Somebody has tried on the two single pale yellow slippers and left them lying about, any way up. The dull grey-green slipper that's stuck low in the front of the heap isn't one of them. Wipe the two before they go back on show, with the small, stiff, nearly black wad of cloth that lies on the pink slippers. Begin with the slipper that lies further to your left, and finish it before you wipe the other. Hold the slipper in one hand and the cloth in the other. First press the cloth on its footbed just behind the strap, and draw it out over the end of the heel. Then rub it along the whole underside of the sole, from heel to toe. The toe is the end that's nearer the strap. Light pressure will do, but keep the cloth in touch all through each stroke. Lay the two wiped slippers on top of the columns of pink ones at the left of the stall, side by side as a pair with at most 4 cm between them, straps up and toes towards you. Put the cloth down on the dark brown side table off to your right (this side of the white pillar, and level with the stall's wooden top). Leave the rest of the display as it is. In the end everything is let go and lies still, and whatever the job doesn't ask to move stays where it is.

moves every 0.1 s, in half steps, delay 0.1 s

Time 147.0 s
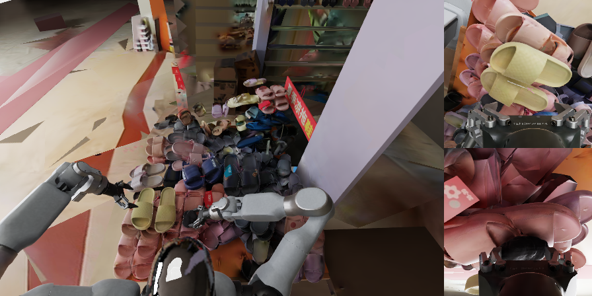C545 R466761367431571514484505401071e592660332 L409717370543587523453500588102e362643262

R516454497
R520436496
R510452499
R502480502
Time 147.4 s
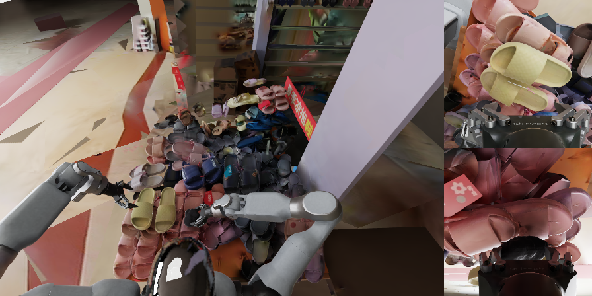C545 R469754366431571514484505401071e595658328 L409717370543587523453500588102e362643262

hold
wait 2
R530496499498504502490
R560496496497508506490
R556500499497508506490
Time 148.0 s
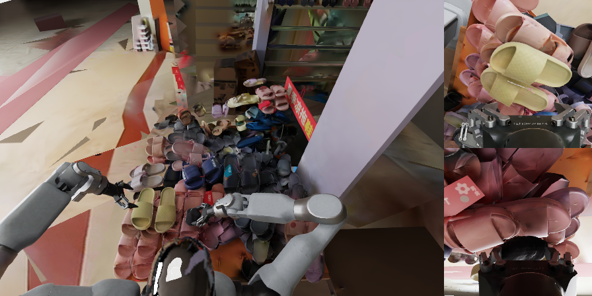C545 R475752366430570515482504402071e600659323 L409717370543587523453500588102e362643262

R556500497497506506490
R564496494497506506490
R556496497497508506490
R556496497497508506490
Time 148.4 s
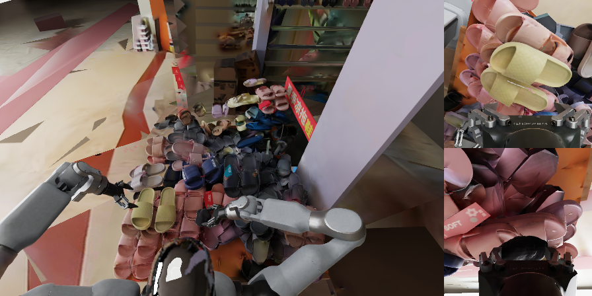C545 R486752365428568517477500403071e612665311 L409717370543587523453500588102e362643262

R566498494497508506490
R556498497498508504490
R554496495499508506490
R563496490499508506490
